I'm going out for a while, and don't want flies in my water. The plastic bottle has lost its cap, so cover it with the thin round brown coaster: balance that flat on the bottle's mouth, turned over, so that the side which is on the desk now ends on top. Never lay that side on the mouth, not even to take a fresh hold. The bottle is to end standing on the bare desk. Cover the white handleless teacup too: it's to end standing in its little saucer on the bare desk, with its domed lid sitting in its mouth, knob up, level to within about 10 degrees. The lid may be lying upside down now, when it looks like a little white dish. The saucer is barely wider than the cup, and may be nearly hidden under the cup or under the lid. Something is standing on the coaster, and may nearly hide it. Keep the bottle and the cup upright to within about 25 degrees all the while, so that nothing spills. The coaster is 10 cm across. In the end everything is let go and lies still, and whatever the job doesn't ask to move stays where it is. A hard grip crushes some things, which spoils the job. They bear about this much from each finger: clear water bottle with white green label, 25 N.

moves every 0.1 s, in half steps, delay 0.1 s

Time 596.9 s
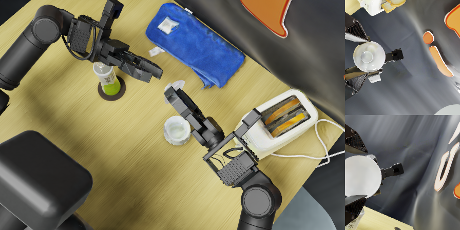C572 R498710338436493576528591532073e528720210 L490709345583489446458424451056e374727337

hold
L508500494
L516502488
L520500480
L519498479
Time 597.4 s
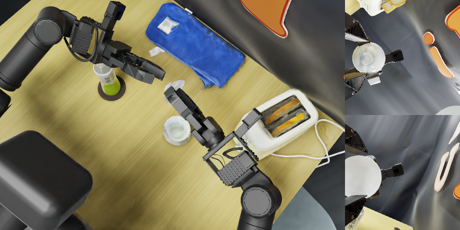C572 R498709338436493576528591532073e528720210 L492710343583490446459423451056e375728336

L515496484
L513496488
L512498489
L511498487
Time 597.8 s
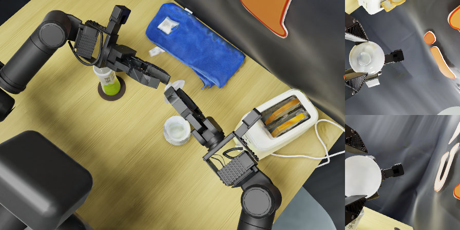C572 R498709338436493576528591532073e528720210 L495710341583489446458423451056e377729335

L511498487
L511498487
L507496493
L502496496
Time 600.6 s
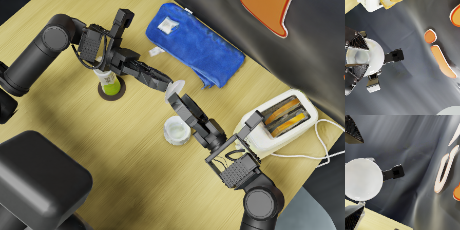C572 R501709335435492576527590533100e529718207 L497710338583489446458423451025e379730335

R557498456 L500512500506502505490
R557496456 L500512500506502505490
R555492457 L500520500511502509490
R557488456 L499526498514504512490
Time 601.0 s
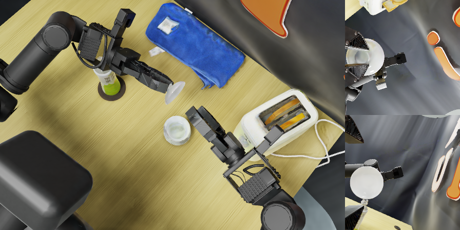C572 R510707327435492576527590533100e532714202 L497712338583494444460424449025e379729336

R559486455 L499526498517504513490
R539492472 L502518499511502509490
R539492472 L500524497515504511490
R545486460 L500538497523506518490e495470534
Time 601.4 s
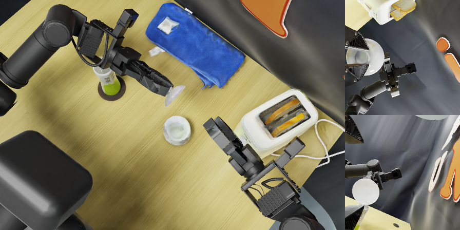C572 R520704318435491575526591533100e534708197 L497718338581508442465427441025e379725340

R546488469e505484486 L499528498521504515490e494470532
R534494478e501492492 L499534498522506516490
R526494481 L499546496525508521490
R517498490 L500548497529508523490
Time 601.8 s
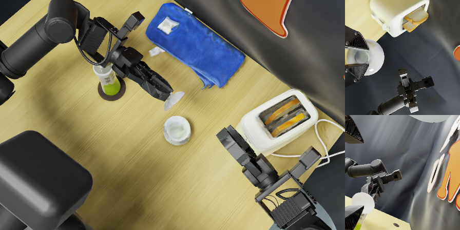C572 R527701312435492576527590533100e535705195 L497727337576528442472433431025e379720346

R508502497 L500548497532508524490
L500548497532508524490e514458537
L500546497531508522490e517456537
L498550501532508524490
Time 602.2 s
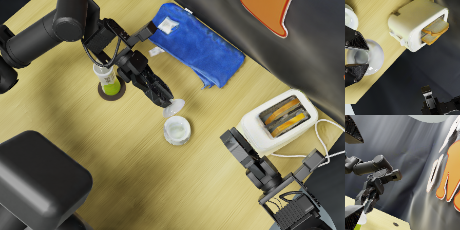C572 R528701312436492576527591533100e536705194 L497737337567553448479446419025e385714352

L499550498530508525490
L502546496529508523490
L502548496531508522490e542468521
L500548497529508523490e544466520
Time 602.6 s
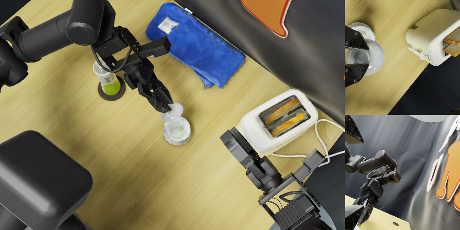C572 R528702312436492576528591532100e536704194 L497748336553574459482462409025e393709356

L497550502530508525490
L502548499529508523490
L500548497529508523490
L497546502529506523490
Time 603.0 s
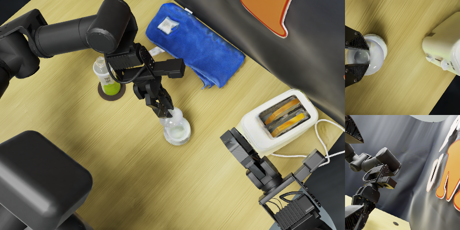C572 R528702312436492576528591532100e536704194 L497757336539588472483477404025e402703358

L498538501524506520490
L500532503519506516490
L500516503511502509490
L500514503507502507490
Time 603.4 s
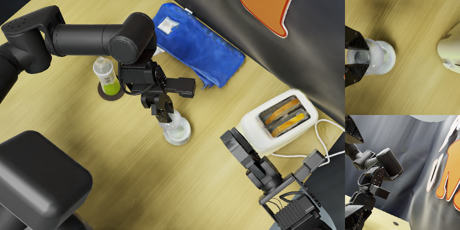C572 R528702312436492576528591532100e536704194 L497765336527595485481490402025e412698358

L498516504510502507490e517468507
L498516501510502507490e520462508
L497516510511502509490
L500512507510502507490
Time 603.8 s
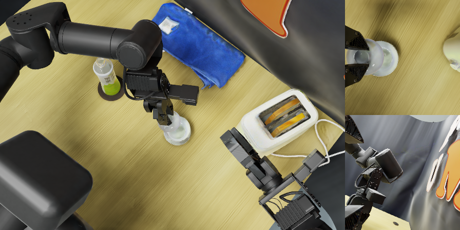C572 R528702312436492576528591532100e536704194 L496768336521597492481496402025e416693359

L500512500507502507490
L498514501507502507490e520468503
L498508501505502504490e512468506
L499500508
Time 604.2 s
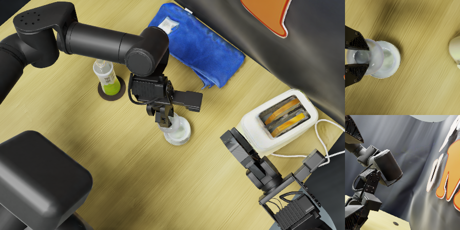C572 R528702312436492576528591532100e536704194 L496770336517598496479500402025e420690358

L501500504
hold
hold
L509502496
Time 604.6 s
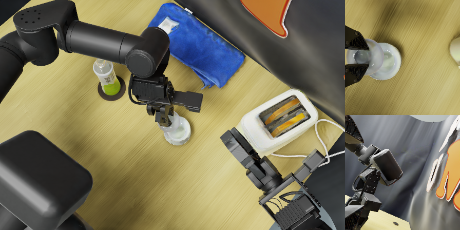C572 R528702312436492576528591532100e536704194 L496770336517598496479500402025e421689358

L519504491
L527514486
L525520484e529478492
L520520483e525472494
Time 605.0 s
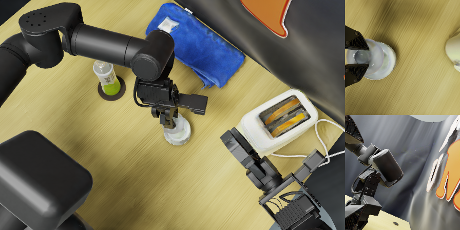C572 R528702312436492576528591532100e536704194 L501773333518598495479499402025e424688357

L510518500
L506518501
L502518499
L502516496e507488500
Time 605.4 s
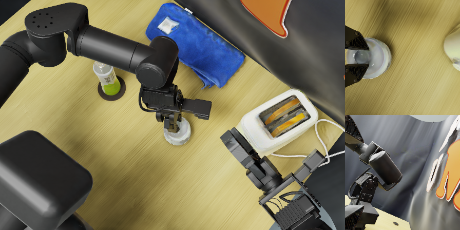C572 R528702312436492576528591532100e536704194 L503776333517598497479500402025e427686356

L503514498e507484500
L501514504
L501514502
L499512498
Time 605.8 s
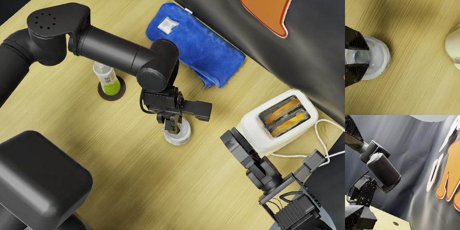C572 R528702312436492576528591532100e536704194 L503778333517598497479500402025e427685356

L500506497
hold
hold
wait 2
L500500500500498500524
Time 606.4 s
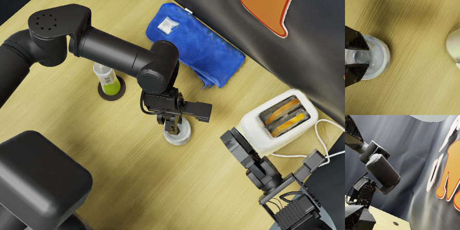C572 R528702312436492576528591532100e536704194 L503779332517598496479500402025e428685355

L500500500500498500524
L500500500500500500519
L500500500500500500507
hold
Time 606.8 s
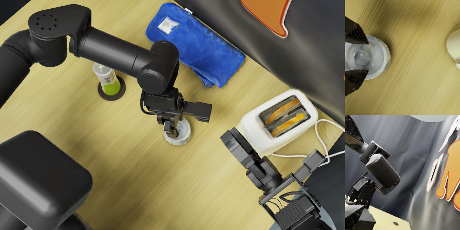C572 R528702312436492576528591532100e536704194 L503780332517598497479500402047e428685355

hold
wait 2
R492506506501500494507 L500488500
R482514513501500492507 L498478501
R465526523504498485506 L492462513502498496500
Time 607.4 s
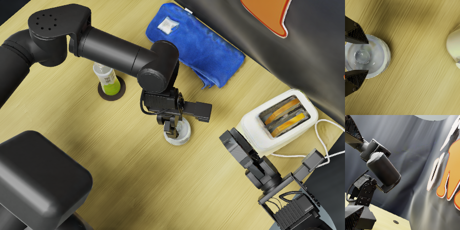C572 R527703313436494576531589532104e535706194 L503778332517599496480500402047e426684356

R451538531505498479500 L484452522503494493500
R454526526504496485500 L485460521501496494500
R456528525504496485500 L480466524500494490500
R454534531505498479500 L469464532501492487500e432478532
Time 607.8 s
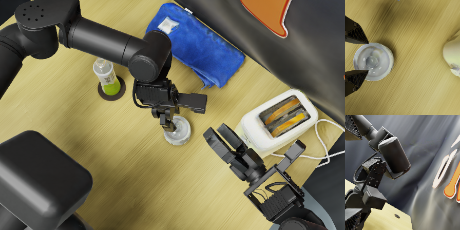C572 R519710318434501575541585535107e533709196 L500770336521598498483501401047e421682360

R443536534506496478500 L462462540502490486500e422478532
R459524522505496486500 L474474526503494493500
R459524522503498488500 L471476528501492492500
R455534530505498479500 L464468539501490484500
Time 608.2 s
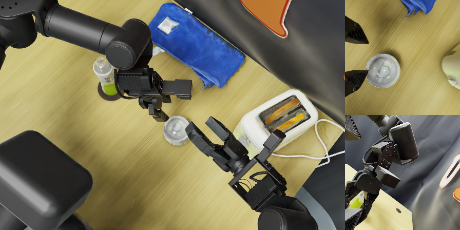C572 R511716323434508575551577538107e531713199 L494764342529596500489503401047e408679365

R442538532505496479500 L454466549503488483500
R460522524503496488500 L470480527500492490500
R460520524505496486500 L473480527500492490500
R456528532505498479500e483526525 L464472536502490486500
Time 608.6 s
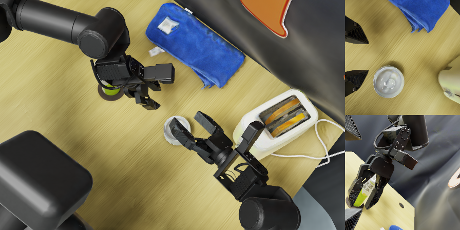C572 R503724329434515574560569540107e529717202 L487759350537593504497505400047e392678367

R442534532505496479500e478530528 L455466547503488483500
R459518522505496486500 L470478527502492489500
R460520524505496486500 L470478530500492490500
R456530532505498479500 L463472534499490486500
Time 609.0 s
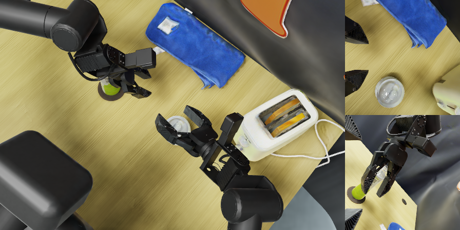C572 R495731335436523573569558543107e525722206 L480753357546588507505506400047e375677366

R440534534506496478500 L455466550503486483500e408498475
R458518523505496486500 L470480527502492489500
R458520523503496488500 L470480527500492490500
R456530532505498479500 L461472535501490487500
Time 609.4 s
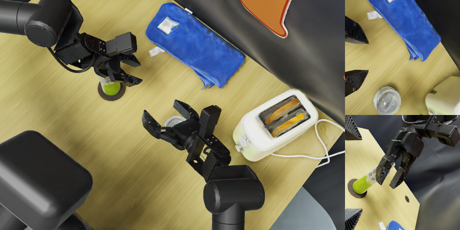C572 R487738339438529573575549545107e523724210 L473748365553584512513506401047e362676362

R440532534506496478500 L454466549504486485500
R458518523505496486500 L470480527502492489500
R458520523505496486500 L468480528500492490500
R456530532506498481500 L463472537501490487500
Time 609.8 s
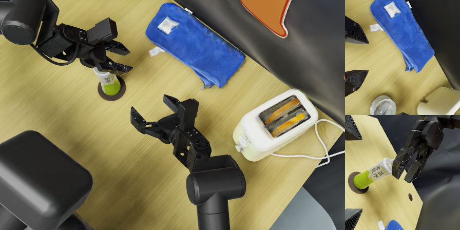C572 R478745346442536573581535548107e521727216 L465742373561578517521505402047e348673355

R440534534505496479500 L454466549504488485500
R460520524502496486500 L468480528502492489500
R460518524505496486500 L468482528500492490500
R459532532505498479500e475516533 L463474534501490487500
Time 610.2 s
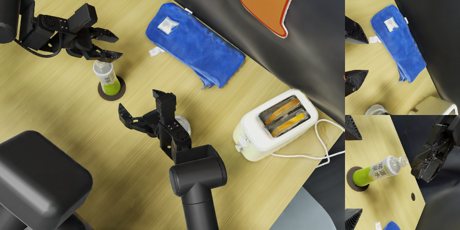C572 R470751351445541573583524550107e518729221 L459736380566572523528505404048e339670348

R441536531503496480500e469518540 L454472546502486486500
R456520522503496488500 L468482528500492490500
R466518517503496488500 L474488522500494493500
R472518523503498488500 L475484523501494492500
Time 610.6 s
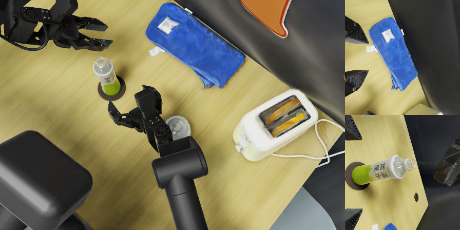C572 R463757356449546573585513551107e514731227 L452731387570566528535503406048e332667341

R467514519503498490500 L473486524503492493500
R476510518503498490500 L479490518501494494500
R479508512503498493500 L485494513499496496500
R484506512504500495500 L487496512
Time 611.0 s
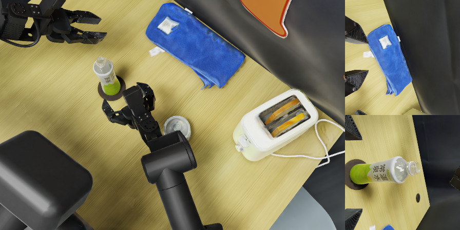C572 R457761359452549573585505553107e512732231 L448728392572561532539501408048e329665337

R490502507 L492498506
R489500505500498497500 L493496507500498497500
R490502507502498496500 L491494509
R488504511502500496500 L489496508500496497500
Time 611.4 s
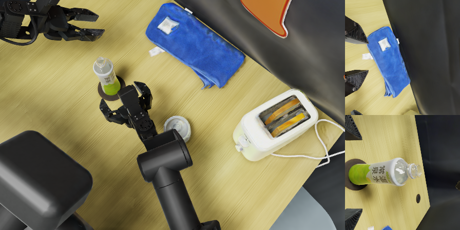C572 R456763360453549573585503553107e511732233 L447727393573561532540501408048e328665336

R487506509501500494500 L490494510
R489502508 L492496506500498497500
R495498504 L497498502e498488497
R500498503 Le500490500
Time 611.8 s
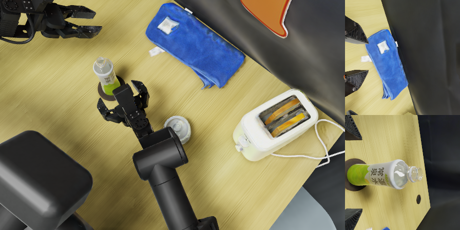C572 R454764361454550573585501553107e510732234 L445726395573559534542501409048e327664334

R500496503
R500496503
R500496503
hold
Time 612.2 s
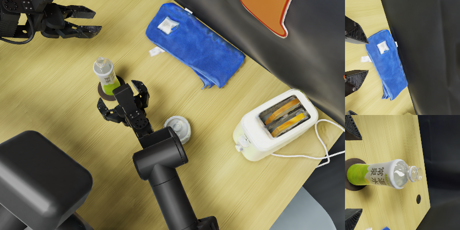C572 R454764361454550573585500553107e510732235 L445726395573559534542501409048e327663334

hold
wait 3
R489504513500500500482
R478506524500500500482
R469510535501498502485
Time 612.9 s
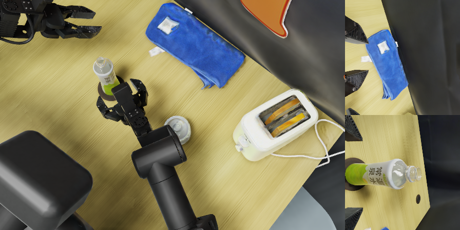C572 R453764363454550573585500553101e509732236 L445726395573559534542500409048e327663334

R471510538503498500493
R476510532
R480506527
R485506523e500490527
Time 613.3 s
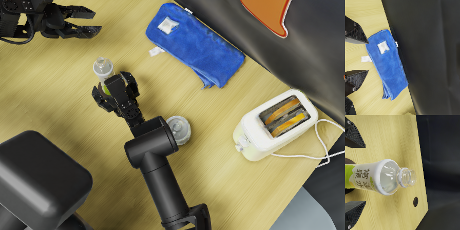C572 R447766370454550573584500554089e505732243 L445726395573559534542500409048e327663334

R491504514e508488521
R494504512
R492502513
R491502511
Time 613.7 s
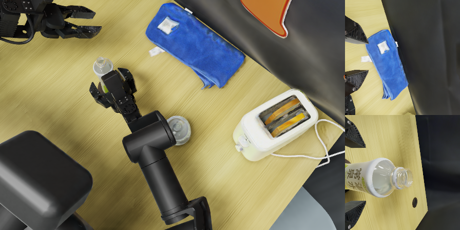C572 R445767373454550573584500554089e505731247 L445726395573559534542500409048e327663334

R494502512
R494504512e506488518
R494502509e510486517
R499502506
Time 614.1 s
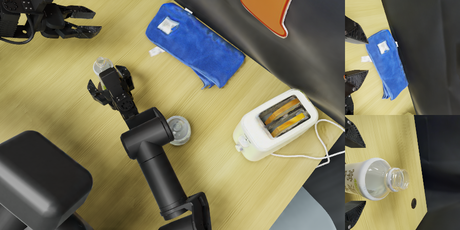C572 R443767376453549573584500554089e505730249 L445726395573559534542500409048e327663334

hold
hold
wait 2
R500500500498500501494
R500500500500500500494
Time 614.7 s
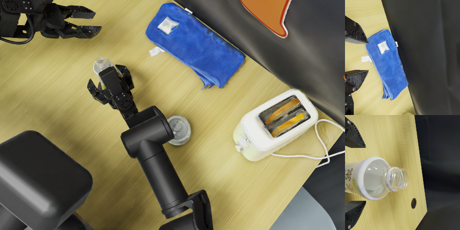C572 R443767376453549573584500554089e505729250 L445726395573559534542500409048e327663334

R502500499500500500487
R502500499500500500487
R500500500500500500487
R500500500500500500487
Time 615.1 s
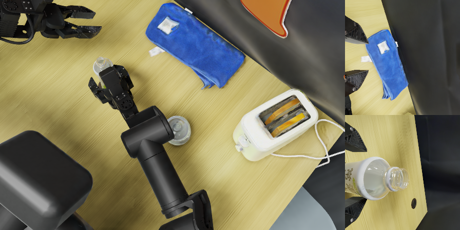C572 R443767376453550573584500554074e505729250 L445726395573559534542500409048e327663334

R500500500500500500487
R500500500500500500487
R500500500500500500487
R500500500500500500487
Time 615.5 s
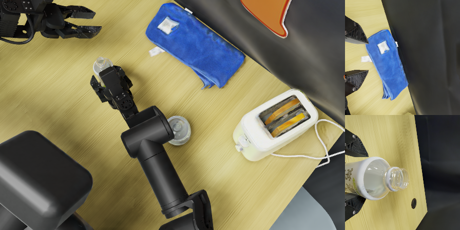C572 R443767376453549573584500554060e505729250 L445726395573559534542500409048e327663334

R500500500500500500487
R500500500500500500487
R500500500500500500494
R500500500500500500494
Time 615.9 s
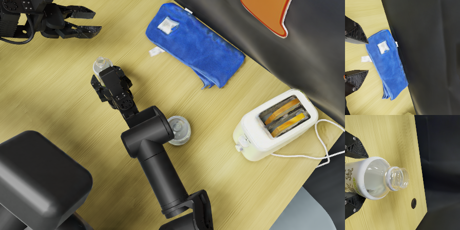C572 R443767376453549573584500554057e505729250 L445726395573559534542500409048e327663334

R500500500500500500494
R500500500500500500504
R500494500
R502486499
R505476486
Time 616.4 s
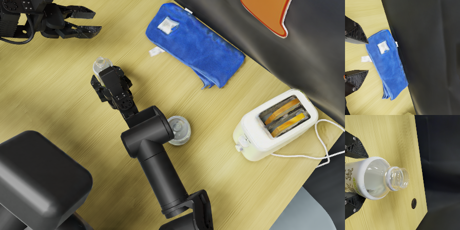C572 R443767376453550573584500554057e506729250 L445726395573559534542500409048e327663334

R511470475
R518478453500502500500
R520488436e538500447
R514496451e531498460
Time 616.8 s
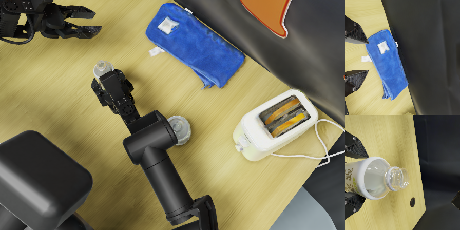C572 R446762367454550574585500553057e510729244 L445726395573559534542500409048e327663334

R516500451500502500500
R517500438
R518504440498504501500
R518502440
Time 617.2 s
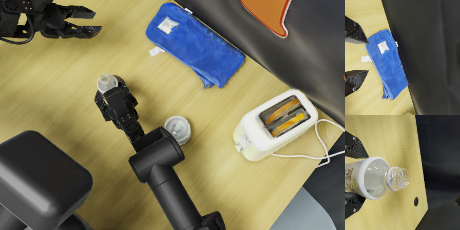C572 R450762358455550574585500552057e515729234 L445726395573559534542500409048e327663334

R518500433
R519502441
R515504449498502501500
R513506453
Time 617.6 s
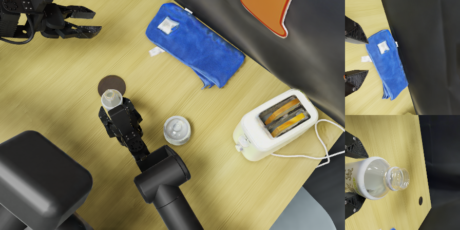C572 R454762345456550574586500551057e520728222 L445726395573559534542500409048e327663334

R512506459500502500500
R510504470
R506508478
R505512484
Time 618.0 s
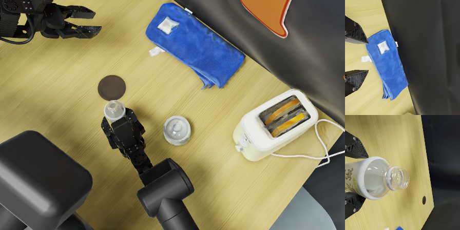C572 R456763339456550575586500550057e521727215 L445726395573559534542500409048e327663334

R501514484
R499514486e493504483
R502512489
R501510494
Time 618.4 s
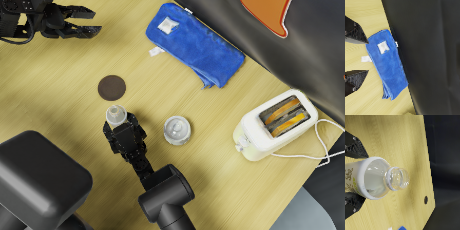C572 R456766336456550575586500550057e521727212 L445726395573559534542500409048e327663334

R500512497
R499512498
R498508497
hold
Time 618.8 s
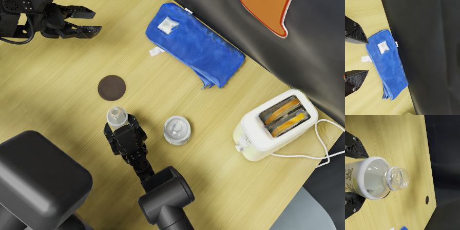C572 R457768335457550575587500550057e521727211 L445726395573559534542500409048e327663334

hold
hold
R499502498500502500540
R499502498500502500540
R497500500500500500540
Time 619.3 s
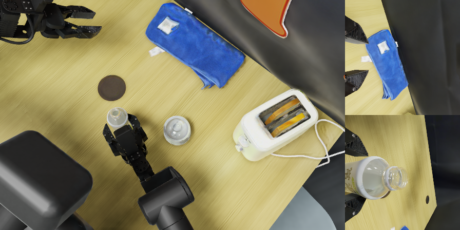C572 R457768335457550575587500550073e520727211 L445726395573559534542500409048e327663334

R498500501500500500526
R500500500500500500513
R501500502500500500505
hold
